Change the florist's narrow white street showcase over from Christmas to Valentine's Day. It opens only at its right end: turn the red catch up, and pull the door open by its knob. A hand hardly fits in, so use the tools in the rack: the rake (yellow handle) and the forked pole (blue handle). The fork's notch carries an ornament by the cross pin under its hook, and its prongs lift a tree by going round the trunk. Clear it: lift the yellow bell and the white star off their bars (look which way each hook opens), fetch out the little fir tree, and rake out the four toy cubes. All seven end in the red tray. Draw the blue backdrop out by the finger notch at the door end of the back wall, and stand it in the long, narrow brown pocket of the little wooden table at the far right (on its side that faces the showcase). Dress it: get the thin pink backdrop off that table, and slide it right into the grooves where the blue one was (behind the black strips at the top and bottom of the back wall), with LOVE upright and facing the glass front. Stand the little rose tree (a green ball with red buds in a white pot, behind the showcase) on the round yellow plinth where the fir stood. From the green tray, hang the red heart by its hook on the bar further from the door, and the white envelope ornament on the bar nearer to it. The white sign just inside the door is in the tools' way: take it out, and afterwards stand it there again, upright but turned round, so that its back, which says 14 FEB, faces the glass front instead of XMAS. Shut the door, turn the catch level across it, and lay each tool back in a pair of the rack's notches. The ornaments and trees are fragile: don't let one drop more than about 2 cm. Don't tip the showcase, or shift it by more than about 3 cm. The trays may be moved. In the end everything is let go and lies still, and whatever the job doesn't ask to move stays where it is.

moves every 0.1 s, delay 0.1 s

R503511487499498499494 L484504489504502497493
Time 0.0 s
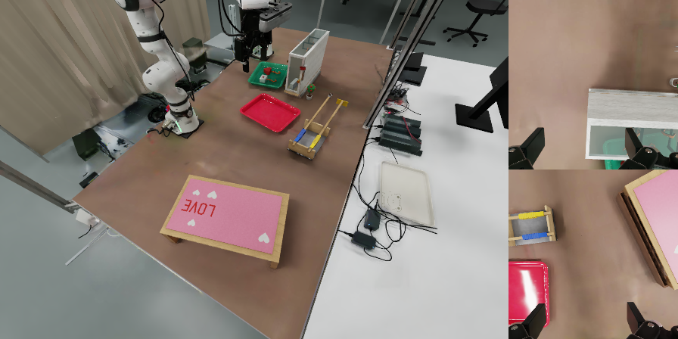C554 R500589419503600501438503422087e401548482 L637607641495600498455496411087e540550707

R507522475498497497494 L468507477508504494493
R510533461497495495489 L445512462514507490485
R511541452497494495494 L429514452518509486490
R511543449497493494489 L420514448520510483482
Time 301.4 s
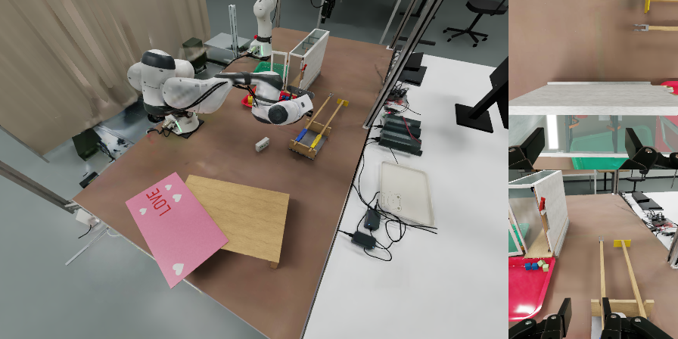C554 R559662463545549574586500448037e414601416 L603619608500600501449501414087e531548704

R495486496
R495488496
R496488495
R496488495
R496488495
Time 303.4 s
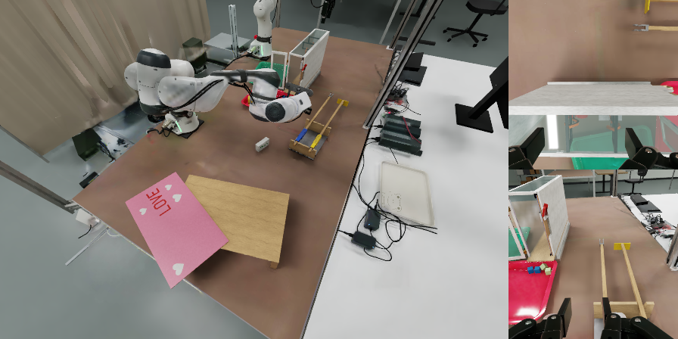C554 R558658463546549574585500448037e411600416 L603619608500600501449501414087e531548704

R513512541504497502500e528492511
R517518555505496502500e538487518
R519523565504496502500e546481525
R520527571502496502500e551474534
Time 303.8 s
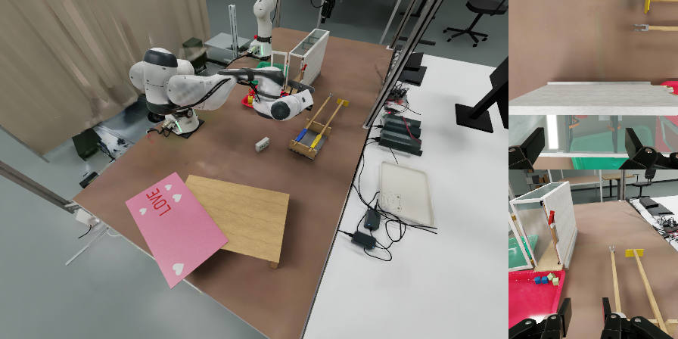C554 R561661480540544580587507452037e420599420 L603619608500600501449501414087e531548704

R518528573500496503500e553468542
R516528574498497502500e553464550
R515526572496498502500e550462557
R514524569494500501500e546461562
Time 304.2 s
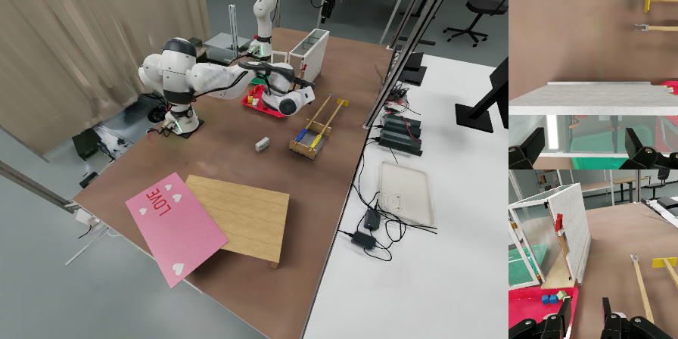C554 R564668503535541584589513457037e433595429 L603619608500600501449501414087e531548704

R512521565492501500500e540461566
R510518561491502499500e534461569
R507514556491503497500e527462570
R506509551490504496500e519464569
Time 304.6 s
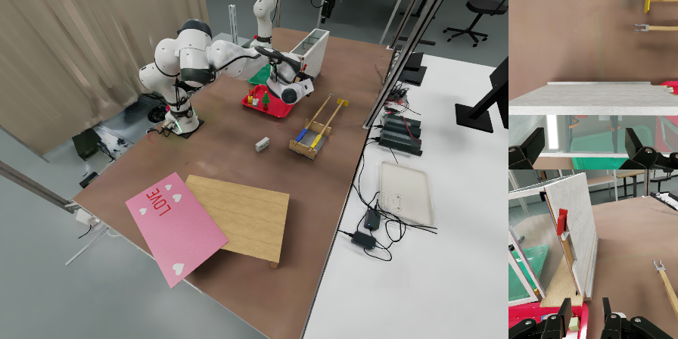C554 R567674531534544583589514456037e446586448 L603619608500600501449501414087e531548704

R504504545490505495500e512467566
R503500539490505495500e506470561
R501498532491505495500e501473555
R500497525492505495500e498477547
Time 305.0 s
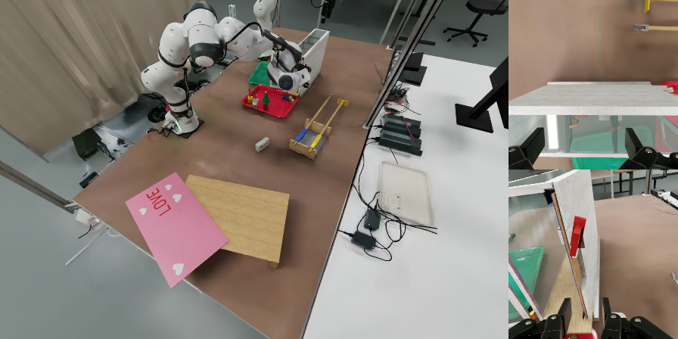C554 R568674548538548579588508453037e451578466 L603619608500600501449501414087e531548704

R499497518493504495500e496481539
R499499511495504495500e495486529
R499502503496503496500e496490520
R499505495497503498500e497494511
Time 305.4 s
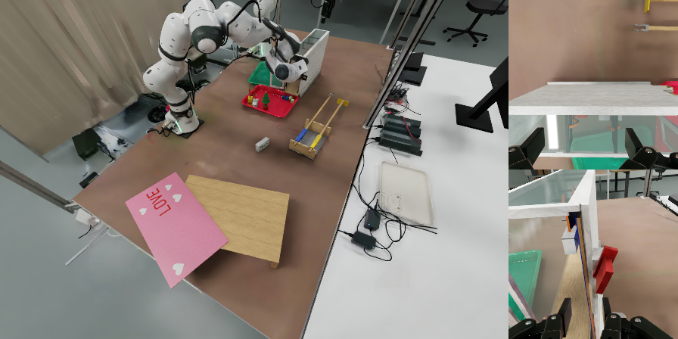C554 R567671556542549577587503451037e450574476 L603619608500600501449501414087e531548704

R499508490497502499500
R499510489497502499500
R499510489498502499500
R498510491
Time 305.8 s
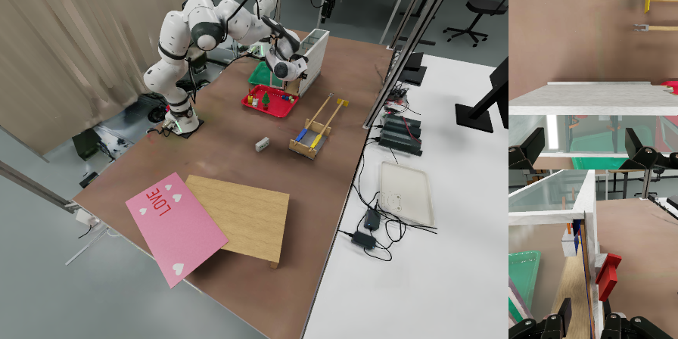C554 R568670556543549576587502450037e450573478 L603619608500600501449501414087e531548704

R498510492
R497509493
R497507496
R497504499
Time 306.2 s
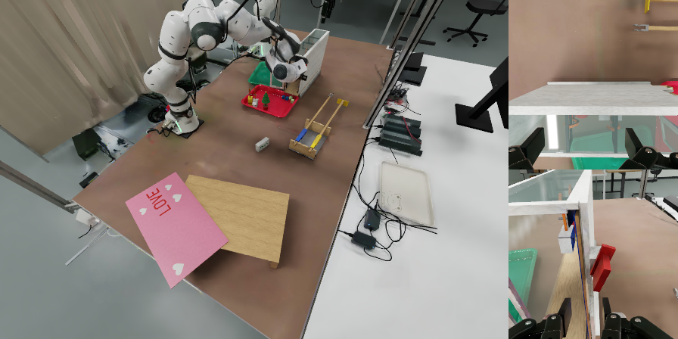C554 R568672554544549575586500449037e450573478 L603619608500600501449501414087e531548704

R498502500
hold
hold
hold
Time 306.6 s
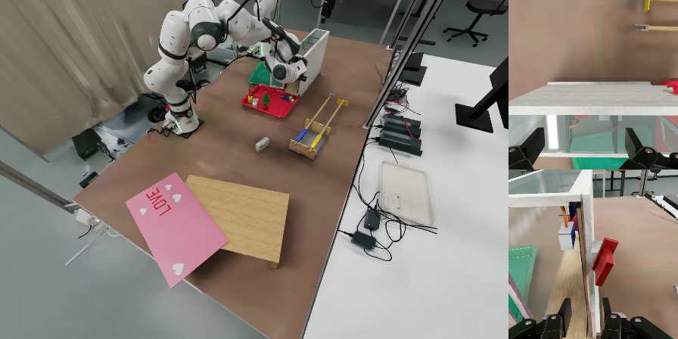C554 R567673554544550574586500449037e450573478 L603619608500600501449501414087e531548704

hold
R503503505
R507506512
R511510517
R515512521
R520514522
R522516521
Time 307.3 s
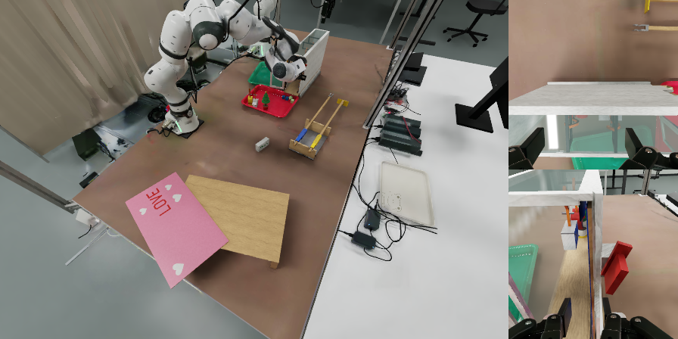C554 R567674559544551574586499450037e451574480 L603619608500600501449501414087e531548704

R521514515
R518511509
R515508504
R513506501
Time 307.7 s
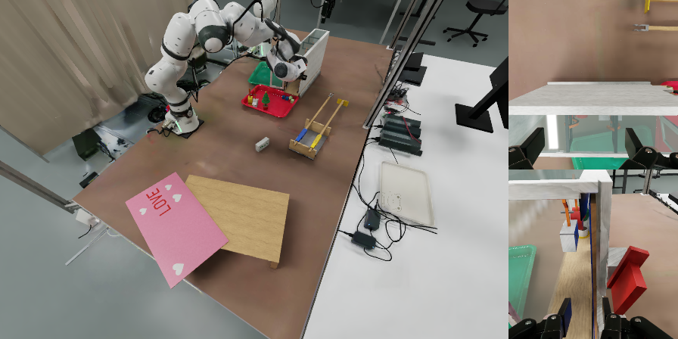C554 R569676563544551574586499450037e454577482 L603619608500600501449501414087e531548704

R512505501502501500463
R510505501501501500463
R506505502501500501465
R503503503500500500475
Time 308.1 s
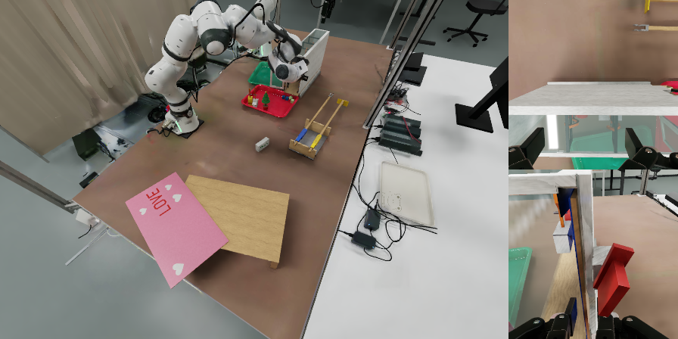C554 R572677562545550574586500448020e455579482 L603619608500600501449501414087e531548704

R501501502500499500484
R501498500500500500494
R501498498500500500495
R501498498500500500495
